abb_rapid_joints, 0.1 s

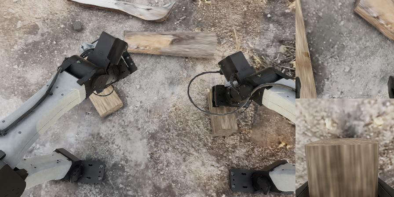R joints 29 86 55 -49 4 26, 257 -183 74, 19 2 -98, 4 -100 -1, 60. L joints -28 78 59 -42 -10 -58, 308 179 148, 49 -7 -87, 45 -83 33, 98. Camera -2 61 768, 34 2 -94, 5 -100 0
T_ROB_R: MoveAbsJ [28.8,86.5,55.4,-48.9,4.5,26.0], vmax, fine, tool0;
T_ROB_R: g_MoveTo 60.2;
T_ROB_L: MoveAbsJ [-28.0,78.5,59.3,-42.2,-9.6,-57.9], vmax, fine, tool0;
T_ROB_L: g_MoveTo 98.2;

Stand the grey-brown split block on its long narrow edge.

T_ROB_R: MoveAbsJ [27.7,87.4,54.4,-44.9,8.1,26.7], vmax, fine, tool0;
T_ROB_R: g_MoveTo 19.8;
T_ROB_L: MoveAbsJ [-25.3,81.4,56.1,-48.9,-12.6,-57.7], vmax, fine, tool0;
